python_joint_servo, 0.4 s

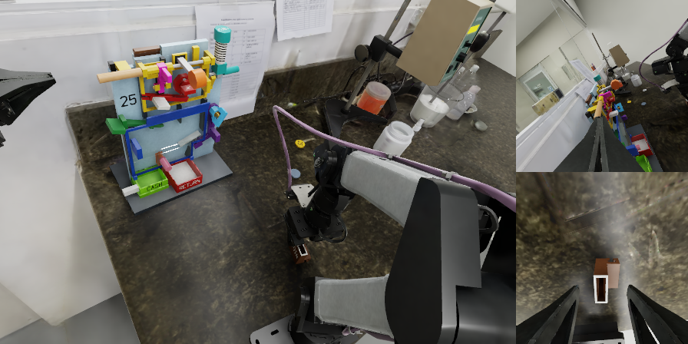R joints -27 71 35 -53 0 -19, 156 -309 62, 2 -1 -100, -14 -99 0, 52. L joints 1 96 51 79 76 -3, 363 76 343, 23 -96 14, -83 -27 -48, 0. Camera -34 6 597, 54 -41 -74, -41 -89 20
right.servo_j([-0.473, 1.243, 0.618, -0.923, -0.001, -0.329])
right.gripper.move(0.052)
left.servo_j([0.020, 1.676, 0.884, 1.374, 1.320, -0.060])
left.gripper.move(0.000)

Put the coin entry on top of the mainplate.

right.servo_j([-0.474, 1.275, 0.556, -0.836, 0.002, -0.330])
